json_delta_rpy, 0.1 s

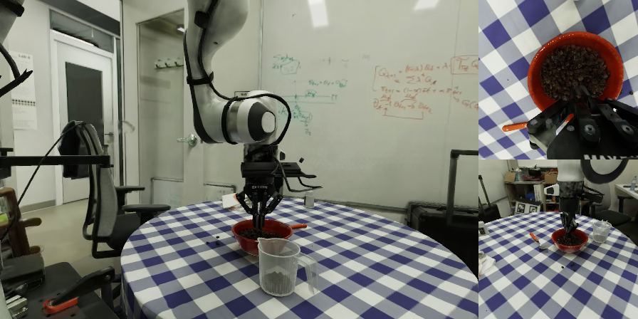R 560 9 64, 0 0 -100, -72 69 0, 6. Camera 30 -375 298, 76 65 -9, 65 -76 2

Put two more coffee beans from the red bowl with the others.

{"arm": {"position": {"x": -5.6, "y": 14.2, "z": 4.1}, "rotation": {"roll": 0.2, "pitch": 0.0, "yaw": 0.1}, "grip": 0.00}}
